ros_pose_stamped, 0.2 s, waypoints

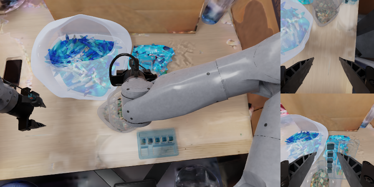R 458 -42 239, 75 -1 -66, -5 -100 -4, 54. L 349 293 163, 2 -23 -97, -100 -9 1, 70. Camera 94 -31 848, 41 -4 -91, -10 -99 0
right_pose: {position: {x: 0.4582, y: -0.0425, z: 0.2386}, orientation: {x: -0.909, y: 0.030, z: -0.415, w: 0.008}}
right_gripper: {position: 0.0536}
left_pose: {position: {x: 0.3490, y: 0.2932, z: 0.1627}, orientation: {x: 0.734, y: -0.669, z: 0.085, w: 0.081}}
left_gripper: {position: 0.0698}

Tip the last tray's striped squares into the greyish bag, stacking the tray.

right_pose: {position: {x: 0.4465, y: -0.0367, z: 0.2384}, orientation: {x: -0.902, y: 0.008, z: -0.430, w: 0.021}}
right_gripper: {position: 0.0491}
left_pose: {position: {x: 0.3490, y: 0.2930, z: 0.1627}, orientation: {x: 0.733, y: -0.670, z: 0.086, w: 0.081}}
left_gripper: {position: 0.0704}
